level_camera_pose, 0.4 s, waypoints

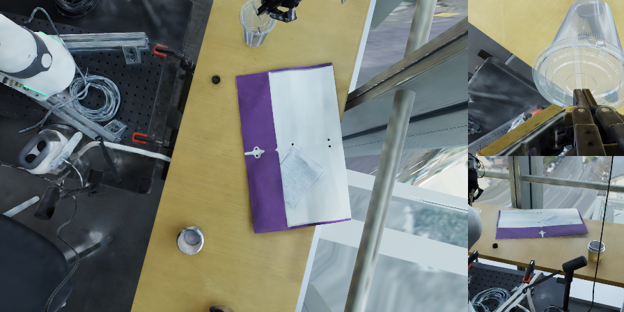R 71 717 394, -51 86 -3, 42 22 -88, 4. Camera 867, 0 100 4, 100 0 0
R518679348449586497542522412004

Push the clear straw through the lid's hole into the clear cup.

R518680348446584493540518410000
